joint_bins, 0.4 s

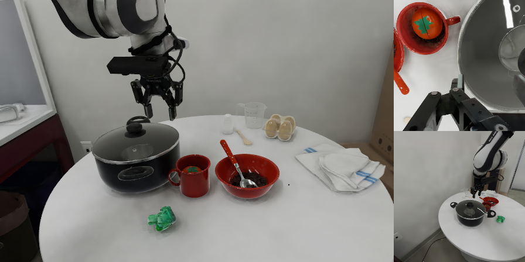R joints -5 28 9 -114 -6 145 -2, 627 54 187, 5 3 -100, -19 98 2, 59. Camera 133 -361 429, 77 48 -42, 50 -86 -6

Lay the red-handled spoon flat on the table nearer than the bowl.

92 143 146 139 132 137 50 180
